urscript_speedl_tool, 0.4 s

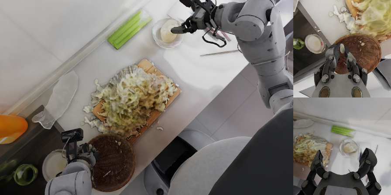R 116 591 409, -71 57 41, 51 1 86, 121. L -222 765 -58, -8 93 35, 97 -1 23, 13. Camera 1064, 0 98 20, 100 0 0

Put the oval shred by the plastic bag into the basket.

speedl(in_tool([0.000, 0.000, 0.000, 0.00, 0.00, 0.00]), a=5) # right
rq_move(0) # right
speedl(in_tool([-0.198, 0.056, 0.058, -0.05, -0.02, 0.14]), a=5) # left
rq_move(255) # left
